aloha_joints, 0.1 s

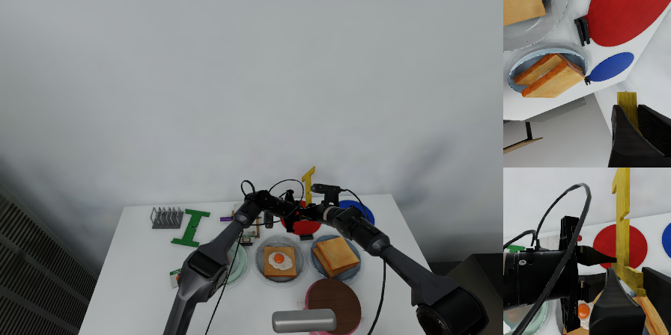R joints 23 88 -69 -12 31 36, 410 -150 229, 67 18 -72, 0 -97 -24, 31. L joints -34 133 -123 -40 51 -93, 437 -128 167, 18 -73 -66, 93 -11 36, 19. Camera -101 59 959, 70 -2 -71, -5 -100 -2
[-0.588, 2.322, -2.151, -0.691, 0.886, -1.618, 0.19, 0.395, 1.542, -1.212, -0.216, 0.542, 0.631, 0.31]

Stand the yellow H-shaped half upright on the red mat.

[-0.588, 2.322, -2.151, -0.691, 0.886, -1.618, 0.00, 0.389, 1.542, -1.205, -0.223, 0.542, 0.642, 0.27]
